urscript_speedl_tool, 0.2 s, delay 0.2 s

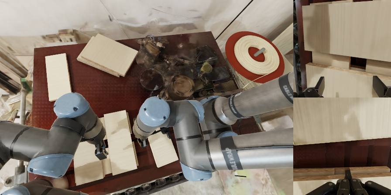R 33 657 50, -9 99 -14, 27 -11 -96, 1. L -110 652 12, 15 94 -29, -26 32 91, 86. Camera 747, 10 93 34, 99 -11 0

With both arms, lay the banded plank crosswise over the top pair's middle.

speedl(in_tool([0.057, 0.006, -0.008, -0.04, 0.04, -0.02]), a=5) # right
rq_move(255) # right
speedl(in_tool([-0.060, -0.006, 0.012, -0.10, -0.01, -0.01]), a=5) # left
rq_move(1) # left
